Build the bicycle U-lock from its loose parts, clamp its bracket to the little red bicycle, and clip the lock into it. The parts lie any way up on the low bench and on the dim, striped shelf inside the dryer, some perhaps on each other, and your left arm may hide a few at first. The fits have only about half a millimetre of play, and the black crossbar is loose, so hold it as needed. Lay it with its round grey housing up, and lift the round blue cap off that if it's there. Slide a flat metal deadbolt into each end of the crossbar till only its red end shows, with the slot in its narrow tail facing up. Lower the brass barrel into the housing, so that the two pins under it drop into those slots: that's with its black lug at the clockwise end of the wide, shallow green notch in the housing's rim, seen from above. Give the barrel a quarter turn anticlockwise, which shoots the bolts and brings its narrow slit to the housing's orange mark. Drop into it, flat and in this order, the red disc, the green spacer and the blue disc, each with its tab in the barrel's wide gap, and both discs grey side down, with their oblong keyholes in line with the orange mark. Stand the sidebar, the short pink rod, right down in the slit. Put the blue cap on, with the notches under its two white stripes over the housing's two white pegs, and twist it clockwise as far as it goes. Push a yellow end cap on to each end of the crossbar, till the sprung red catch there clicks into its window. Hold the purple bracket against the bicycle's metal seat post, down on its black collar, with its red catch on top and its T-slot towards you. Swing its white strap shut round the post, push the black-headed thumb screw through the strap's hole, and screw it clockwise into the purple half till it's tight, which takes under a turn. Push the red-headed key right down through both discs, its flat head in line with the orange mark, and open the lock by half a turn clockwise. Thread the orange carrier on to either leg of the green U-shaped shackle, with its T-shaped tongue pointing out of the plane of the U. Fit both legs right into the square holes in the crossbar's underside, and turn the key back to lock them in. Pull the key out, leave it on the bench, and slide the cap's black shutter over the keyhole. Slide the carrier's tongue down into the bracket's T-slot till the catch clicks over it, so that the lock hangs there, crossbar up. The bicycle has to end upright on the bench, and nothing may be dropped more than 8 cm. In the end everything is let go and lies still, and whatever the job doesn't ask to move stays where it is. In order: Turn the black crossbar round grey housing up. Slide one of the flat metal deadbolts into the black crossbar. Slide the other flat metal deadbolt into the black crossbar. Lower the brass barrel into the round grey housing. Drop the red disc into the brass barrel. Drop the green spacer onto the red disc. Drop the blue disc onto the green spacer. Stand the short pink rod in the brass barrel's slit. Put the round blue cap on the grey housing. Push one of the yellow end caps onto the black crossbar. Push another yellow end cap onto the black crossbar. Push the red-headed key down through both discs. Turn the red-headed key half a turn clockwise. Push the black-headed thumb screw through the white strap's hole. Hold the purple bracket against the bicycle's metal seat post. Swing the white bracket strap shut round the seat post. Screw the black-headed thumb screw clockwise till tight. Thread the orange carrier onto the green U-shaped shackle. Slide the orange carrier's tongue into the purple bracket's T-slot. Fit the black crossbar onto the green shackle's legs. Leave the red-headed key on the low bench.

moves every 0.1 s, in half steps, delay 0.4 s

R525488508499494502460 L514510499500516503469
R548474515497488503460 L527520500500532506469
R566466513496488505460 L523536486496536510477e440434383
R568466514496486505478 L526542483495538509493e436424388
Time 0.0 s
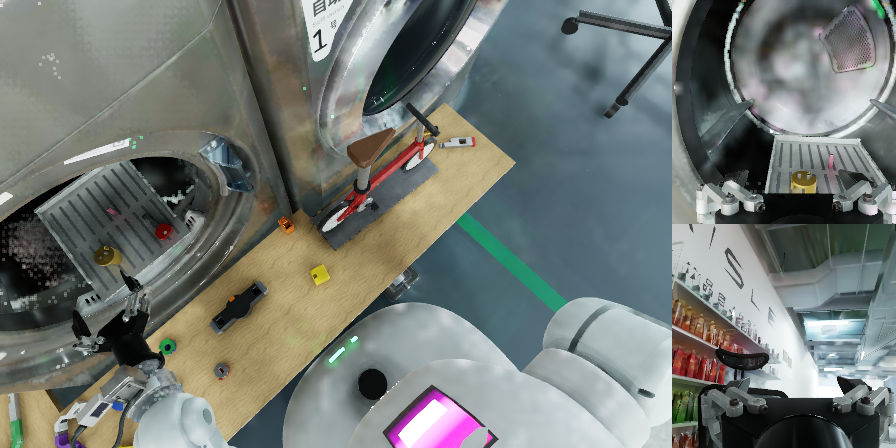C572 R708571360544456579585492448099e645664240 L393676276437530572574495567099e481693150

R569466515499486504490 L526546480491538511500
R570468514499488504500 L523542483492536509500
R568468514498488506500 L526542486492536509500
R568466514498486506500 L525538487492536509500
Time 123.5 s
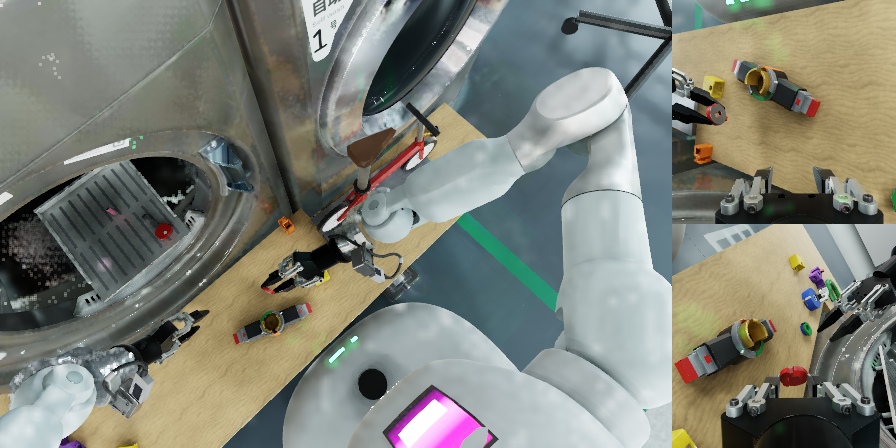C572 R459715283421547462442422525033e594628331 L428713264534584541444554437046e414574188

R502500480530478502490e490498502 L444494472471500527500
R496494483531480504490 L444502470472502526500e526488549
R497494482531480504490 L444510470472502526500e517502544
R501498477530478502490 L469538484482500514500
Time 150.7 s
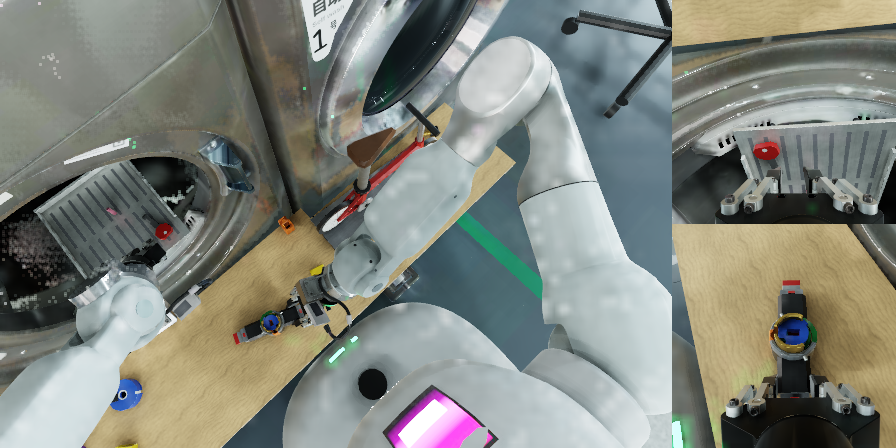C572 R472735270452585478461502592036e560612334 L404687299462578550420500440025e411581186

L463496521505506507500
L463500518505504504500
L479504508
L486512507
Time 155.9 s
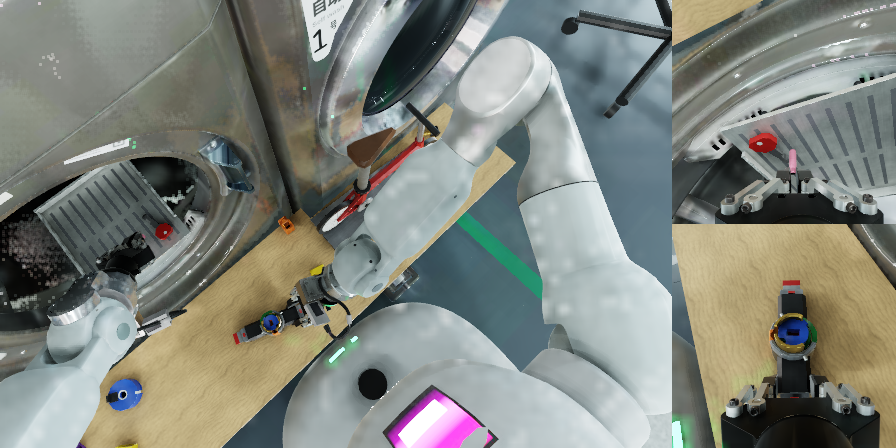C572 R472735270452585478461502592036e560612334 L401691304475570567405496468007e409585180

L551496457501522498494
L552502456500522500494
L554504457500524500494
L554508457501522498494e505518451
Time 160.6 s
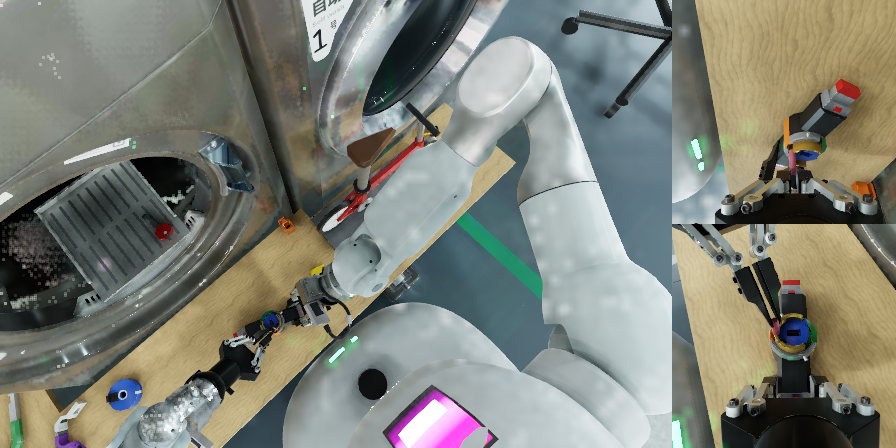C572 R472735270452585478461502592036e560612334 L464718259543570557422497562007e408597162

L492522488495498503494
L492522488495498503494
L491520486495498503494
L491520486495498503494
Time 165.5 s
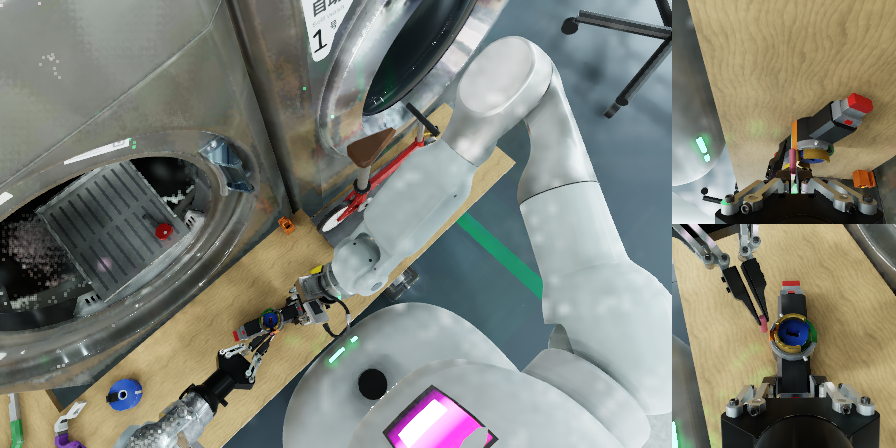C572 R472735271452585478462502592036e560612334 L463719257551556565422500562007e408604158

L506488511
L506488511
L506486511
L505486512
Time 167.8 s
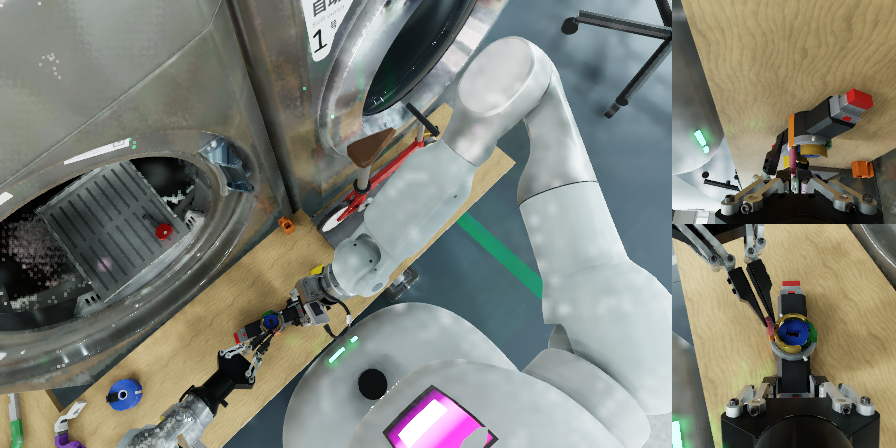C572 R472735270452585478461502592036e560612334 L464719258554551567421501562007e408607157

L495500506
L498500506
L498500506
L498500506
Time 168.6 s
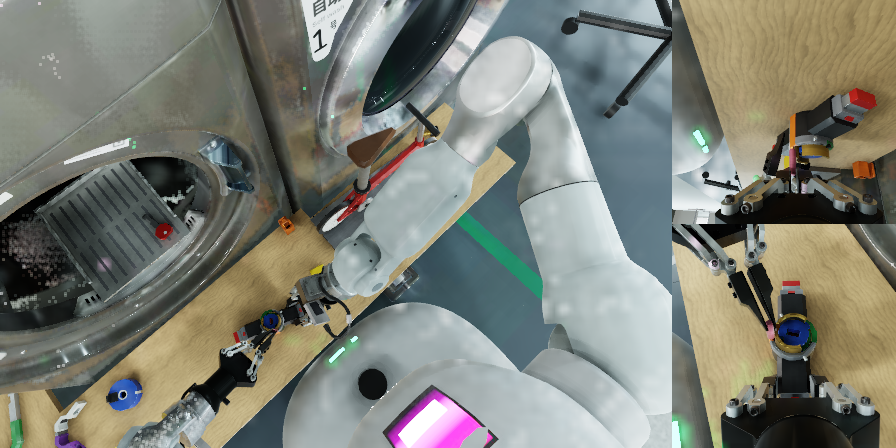C572 R472735270452585478462502592036e560612334 L465719259554551567421501562007e408609156

L493498505
L493498505
L495500503
L495500503
L495500503
L496500502
L496500502
L496500502
L496500502
L496500502
L496500502
L496500502
L496500502
L496498499
L494498495
L492498493
L492498491
L494500495
L494502498
L500500500
R495500509 L507504495
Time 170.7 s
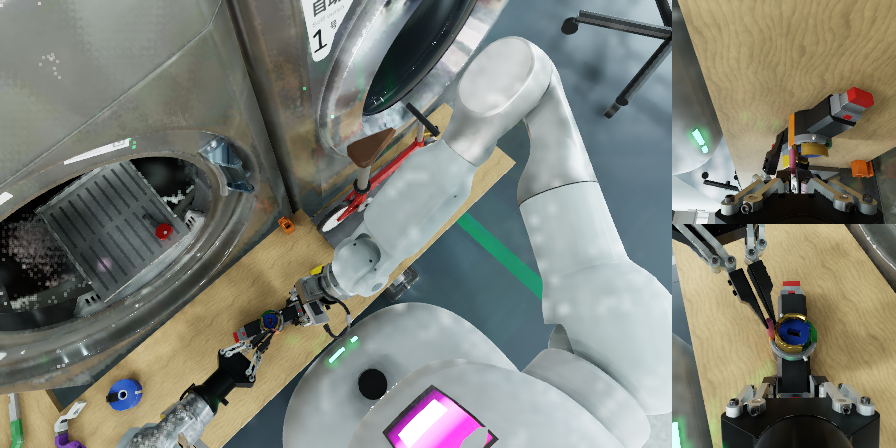C572 R472735270452585478461502592036e560612334 L464719259553551568421500562007e409609155

R495500512 L512504492497504497494
R496500510 L515506489497504497494e501508496
R496500507 L516506488e501508493
R496500507 L516510482495502496494
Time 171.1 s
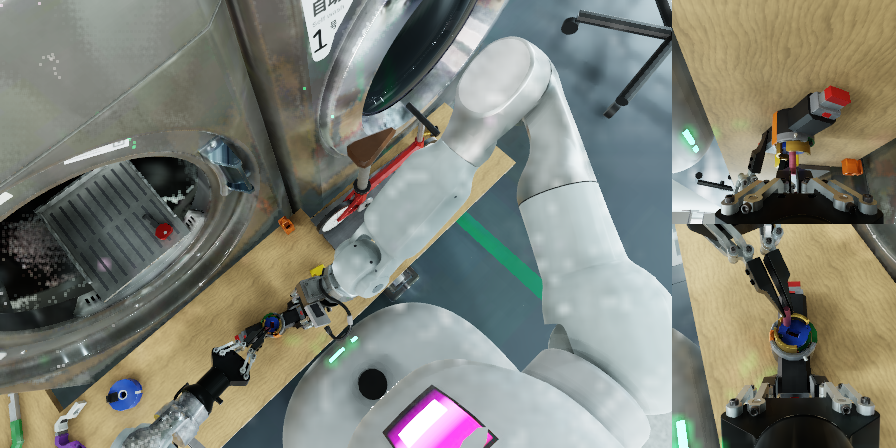C572 R473735269453585477460503592036e560612334 L461718260551550569420499560007e409608154

R499500504 L516510482494504498494
R499500504 L513508485
L511504491
L511504491
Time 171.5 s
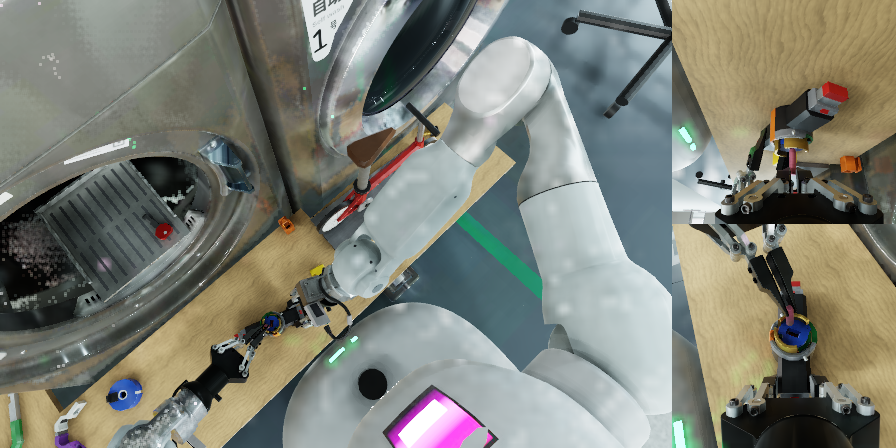C572 R472735269452585477461503592036e560612334 L461717261552550569420499560007e409609154

L509504492
L503502497
hold
hold
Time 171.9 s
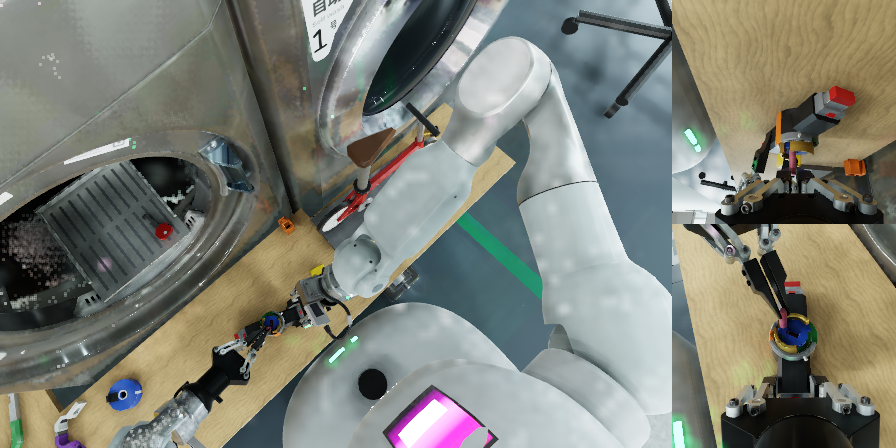C572 R472735269452585477461503592036e560612334 L461718260553551568421500561007e409609154

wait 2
L503500500
L506500500
L507500501
L506500502
L506500502
L506500502
L503500503
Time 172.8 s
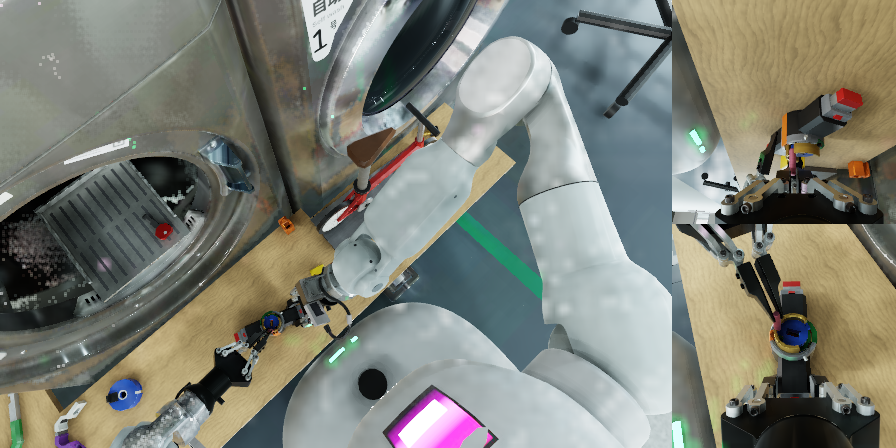C572 R472735270452585478461503592036e560612334 L463718259553551567421501562007e409609154

L503500503
hold
hold
hold
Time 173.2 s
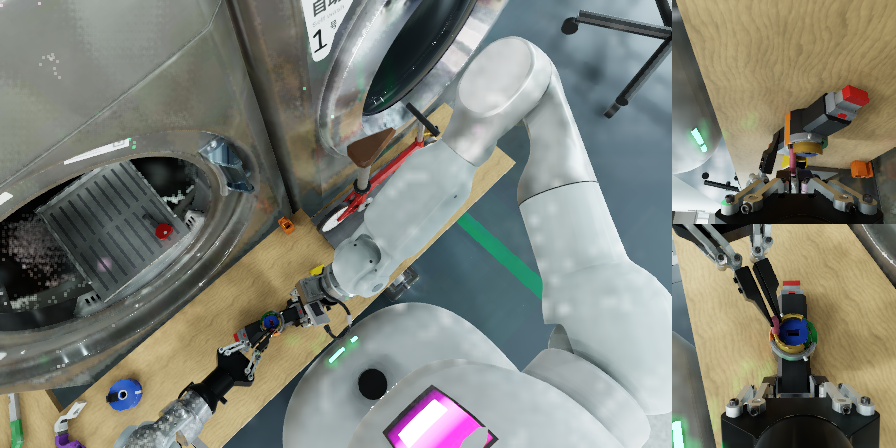C572 R472735270452585478461503592036e560612334 L464718259554551567421501562007e409609155

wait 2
L502500501
L501500498
hold
L501502498
L501504498
L501506498
L501508498
L500508497
L500510497
L500510497
L498510496e501508496
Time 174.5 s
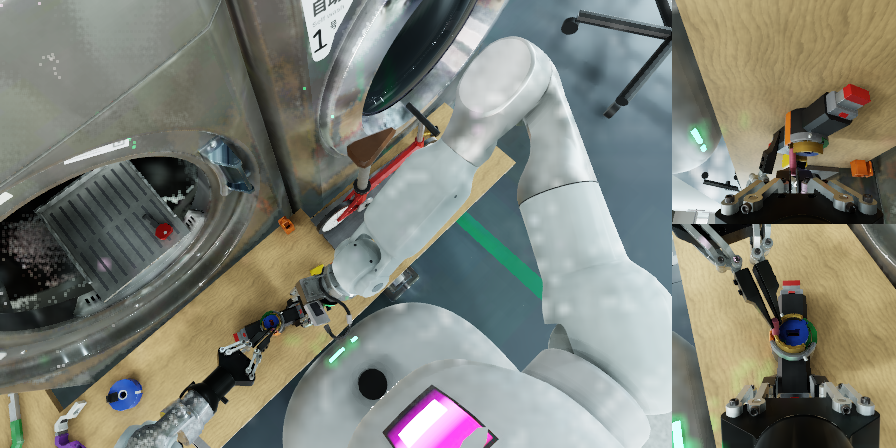C572 R472735270452585478461503592036e560612334 L464718259553551568421501562007e409609155

L498510496e502508494
L497510495
L497508495
L497508495
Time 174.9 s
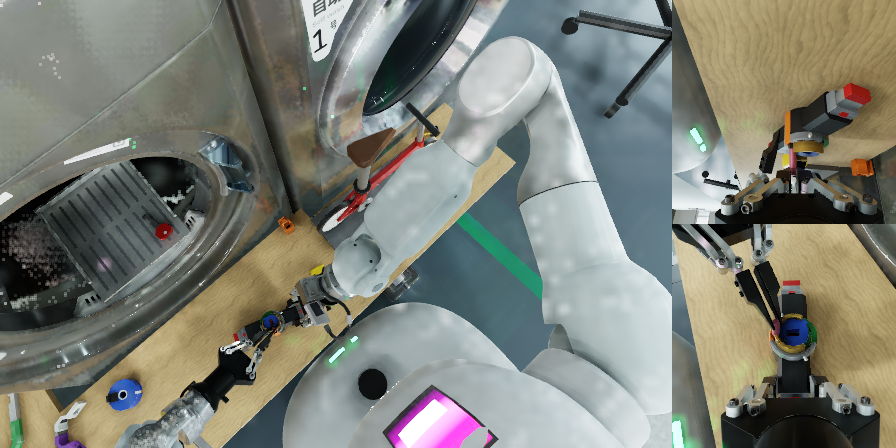C572 R472735270452585478461502592036e560612334 L464719260554550568421501562007e409609155

L497508495
L497508495
L497508495
L497508495
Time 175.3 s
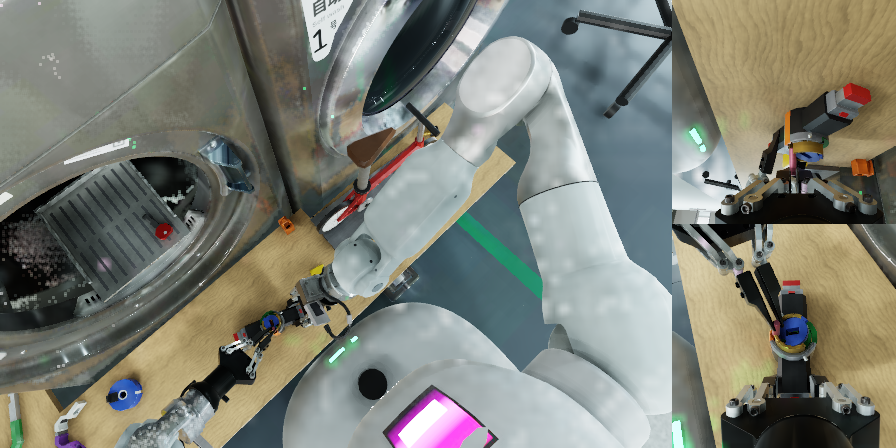C572 R472735270452585478461502592036e560612334 L465719260554550568422500562007e409610155

L497508495
L497508495
L497508495
L497506495
L498504493
L498502493
L497498495
L498496496
L498496496
L495494503
L492496503
L492496503
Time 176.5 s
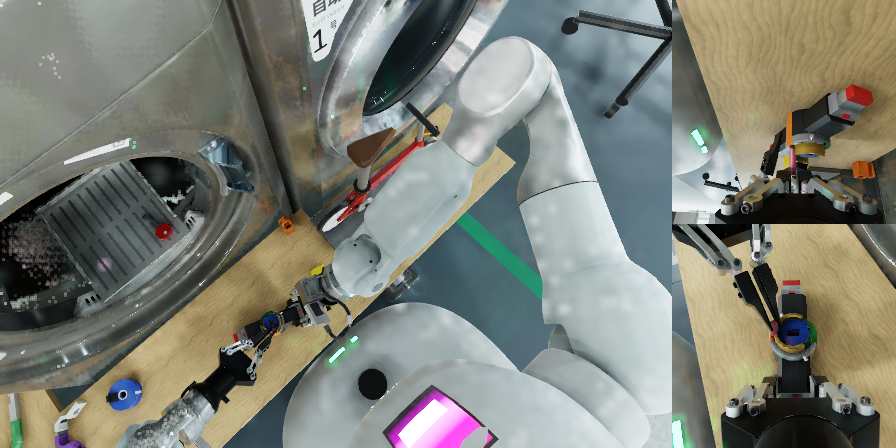C572 R472735270452585478461502592036e560612334 L465719259554551567422501562007e409610154

L492496503
L492496503
L495498503
L496498502
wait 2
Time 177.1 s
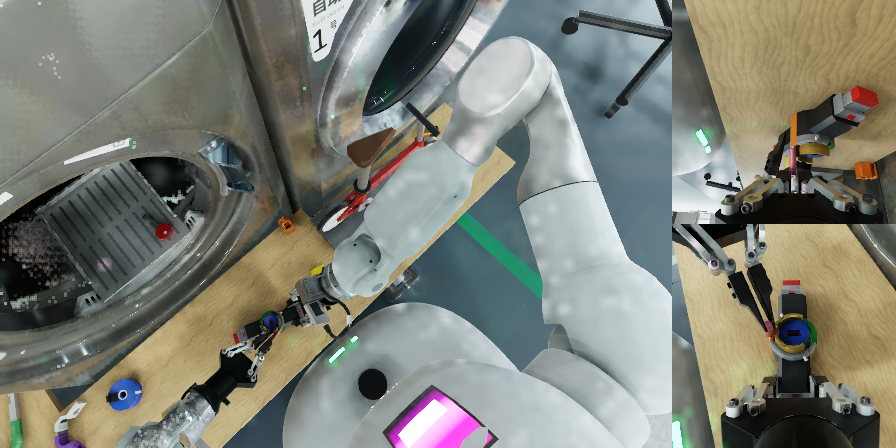C572 R472735270452585478461502592036e560612334 L465719258554551567422501562007e409610153

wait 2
L500502500505498497494
L502502501511498491494
L504508495509500489494
L505510494508500491494
L505510497505500494494e502524494
L504510498e504522490
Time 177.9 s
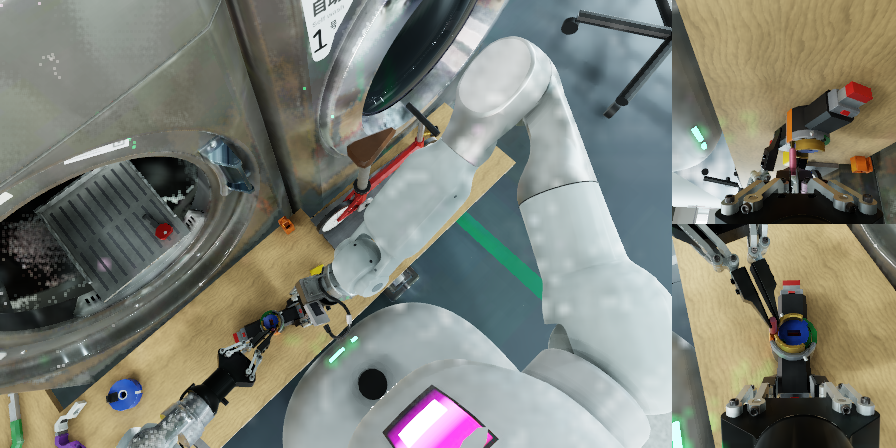C572 R472735270452585478461502592036e560612334 L464718259554549569421500562007e409610153

L503510497
L503508497
L499502502
L499502504
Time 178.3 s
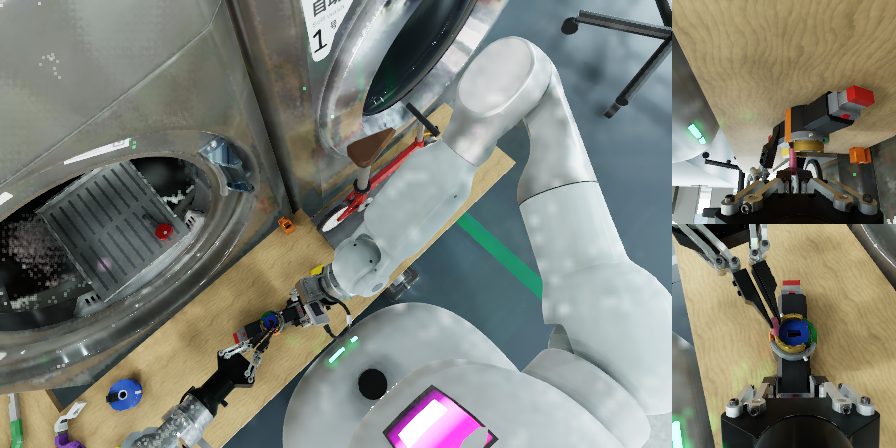C572 R472735270452585478461502592036e560612334 L464718260556541572421500561007e409614154

L499502504e502510491
L502500504e504510490
hold
hold
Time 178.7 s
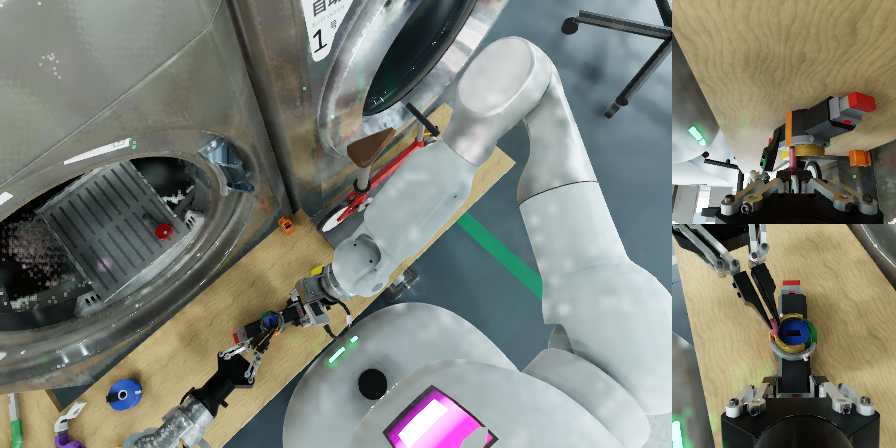C572 R472735270452585478461502592036e560612334 L464719259556541572421501561007e409615153

hold
hold
L500502500
L500504500
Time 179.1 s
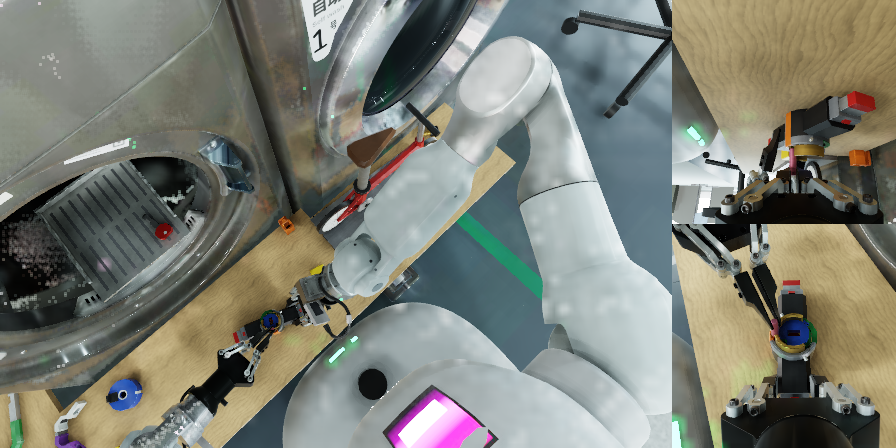C572 R472735270452585478462502592036e560612334 L464719260556541572421501561007e410617152

L500506500
L502506501
L502504501
Le504508493
Le504508493
hold
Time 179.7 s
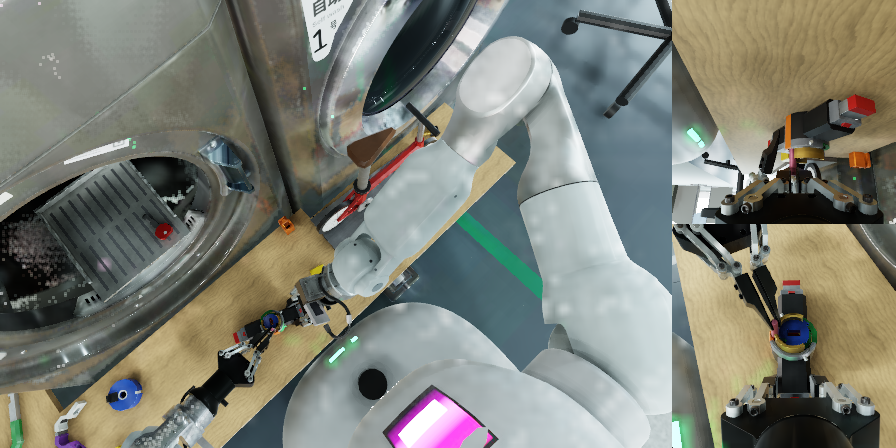C572 R472735270452585478461502592036e560612334 L464720260556541572421501561007e410617152

hold
hold
hold
L500502500
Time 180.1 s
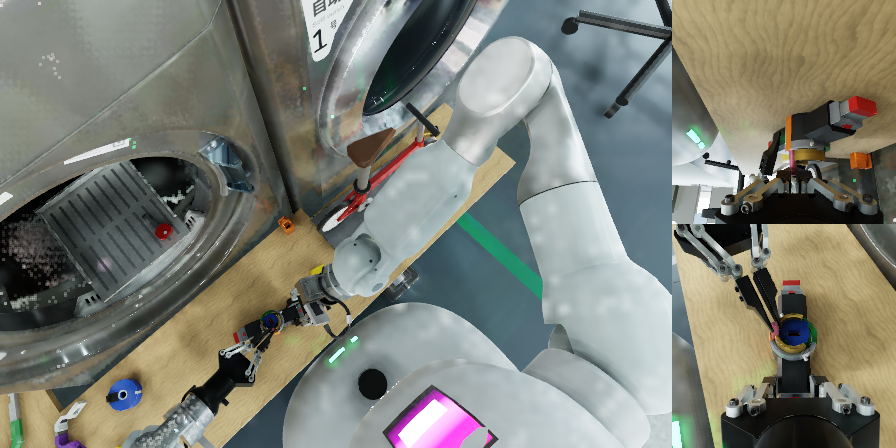C572 R472735270452585478461502592036e560612334 L464721260556541572421501561007e410618152

L500506500
L500508500
L500508500
L502504501
Le502508494
Le504508493
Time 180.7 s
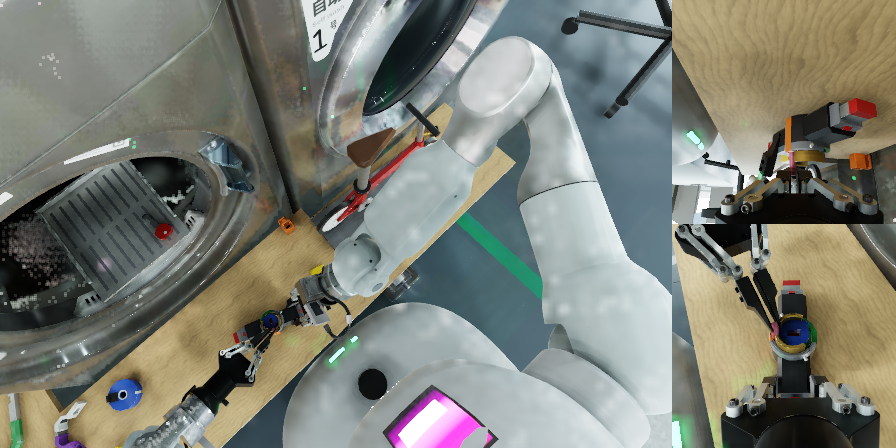C572 R472735270452585478461502592036e560612334 L464721260556541572421501561007e410619152

hold
hold
hold
hold
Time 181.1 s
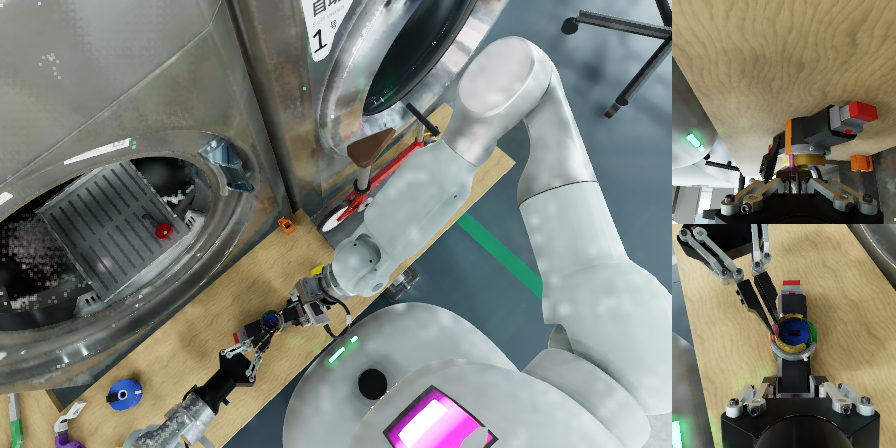C572 R472735270452585478461502592036e560612334 L464722260556541572421501562007e410619152

hold
L499500502500500500514
L499500502500500500509
L500500500499500502506
L503502497
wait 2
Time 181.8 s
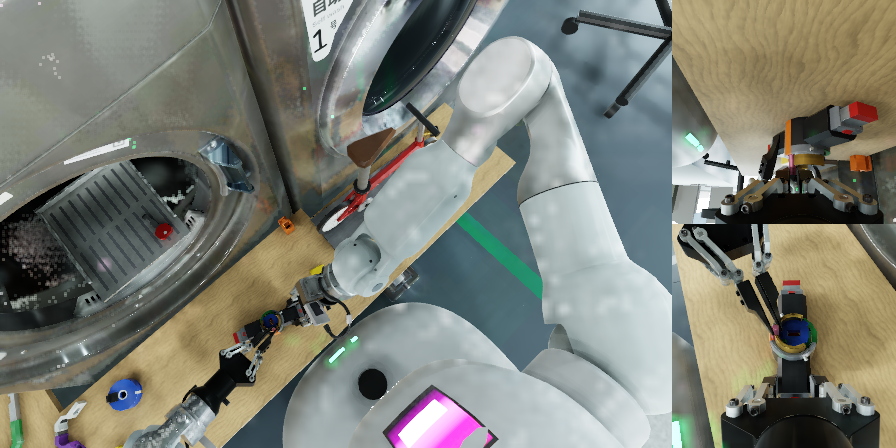C572 R472735270452585478461502592036e560612334 L464722260556541572421501561012e410620151

L489480485
L477458472
L454456470497496503540
L440464471493494505540
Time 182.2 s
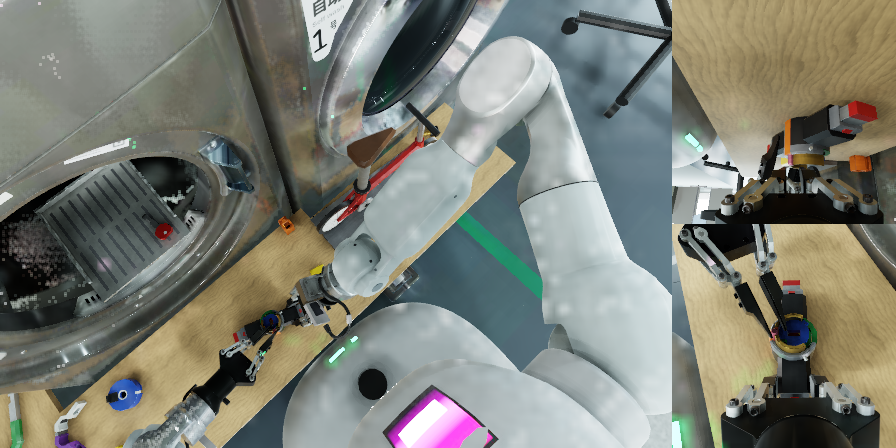C572 R472735270452585478461502592036e560612334 L464722260556541572421501561015e411619150

L432478475488490508540
L426488481485488511531
L428488482487490512520
L428490482487490512510
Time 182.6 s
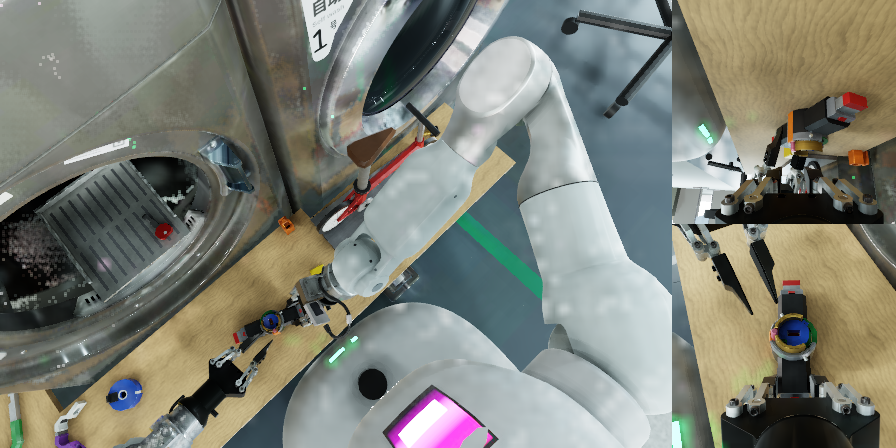C572 R472735270452585478461502592036e560612334 L460716254556544570421502562035e414616142

L428490482485490511500
L429490480484490512500
L426492481484490512500
L431490482485490511500
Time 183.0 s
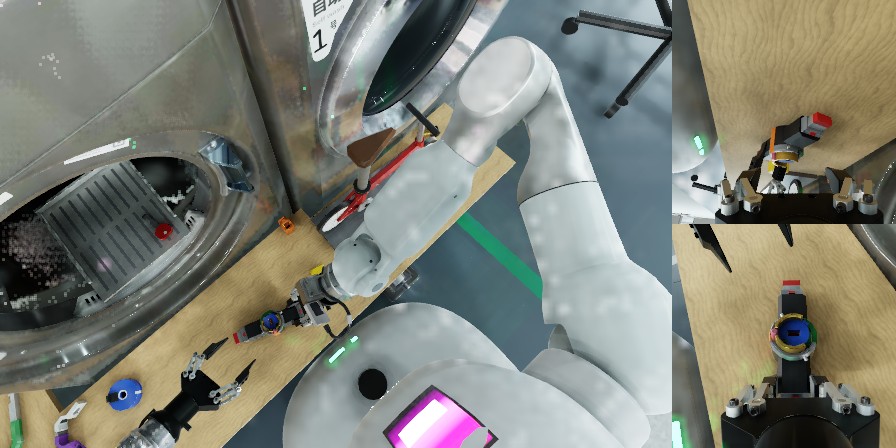C572 R472735270452585478461502592036e560612334 L447715249549556567417504556074e418613132

L429492480485490511500
L429494480485490511500
L428494479484490512500
L429494480484490512500
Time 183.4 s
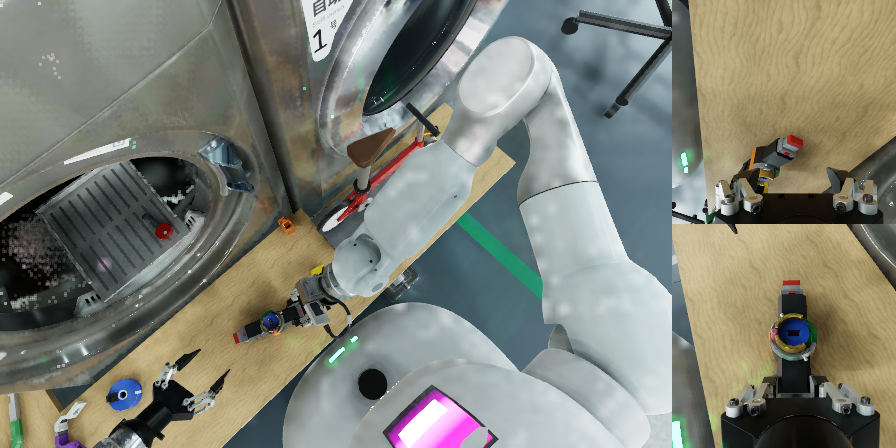C572 R472735270452585478461502592036e560612334 L435714244541566563414505551076e422612127

L431492482485490511500
L431494479484490510500
L431496479482490511500
L432496480484492512500
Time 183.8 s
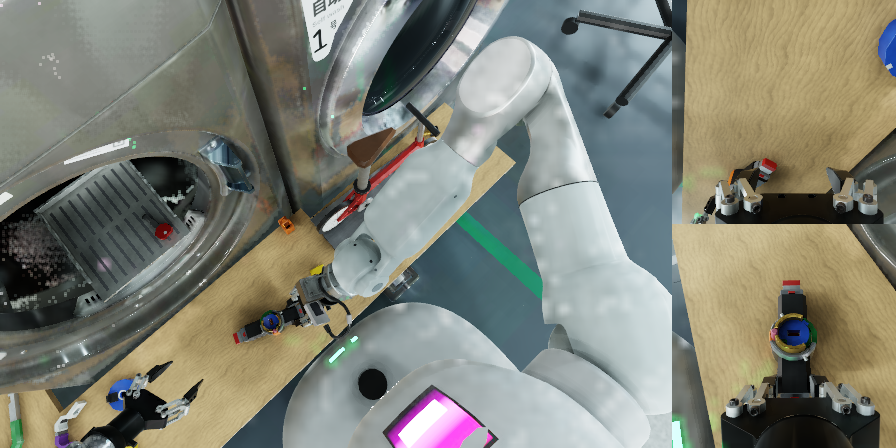C572 R472735270452585478461502592036e560612334 L420714238530578555410504544076e424612125

L435494483485492511500
L434494482482492511500
L434494482482492511500
L434494484484492510500e487506518
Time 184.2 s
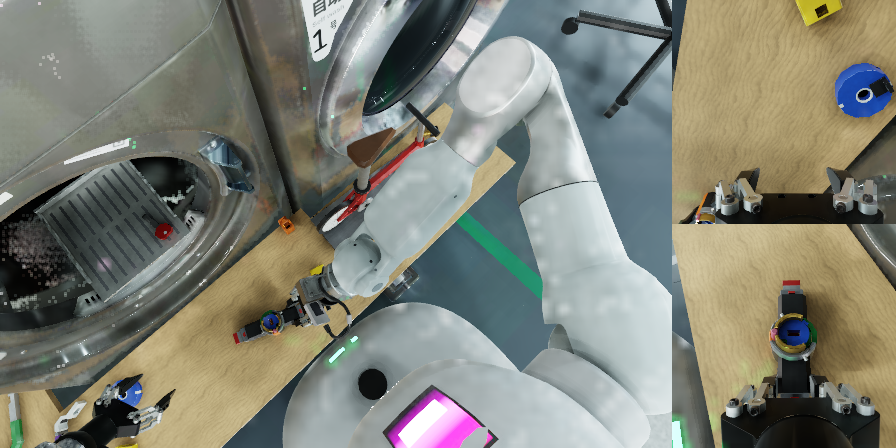C572 R472735270452585478461502592036e560612334 L407714233521586546407503537076e424611125

L458496493491496508500e492508512
L482526479487496502500
L476530473485496502500
L465514488488496505500
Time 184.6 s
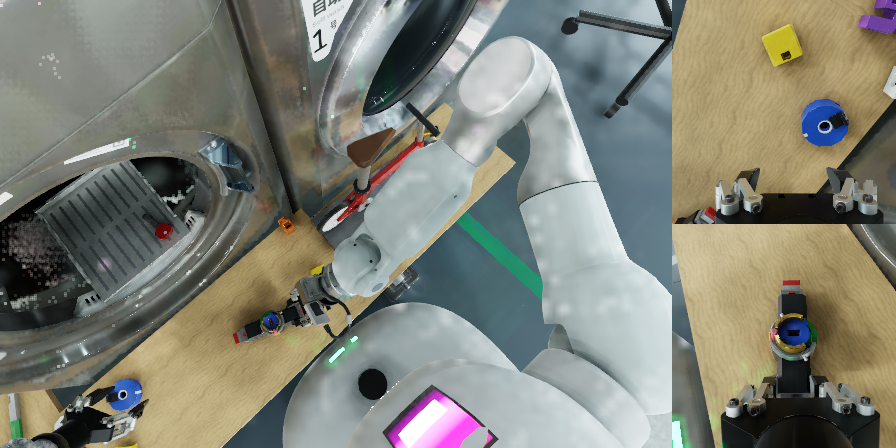C572 R472735270452585478461502592036e560612334 L396714228513592537405500531076e422610127

L483508495493498502500
L496514502
L499522502
L501524498
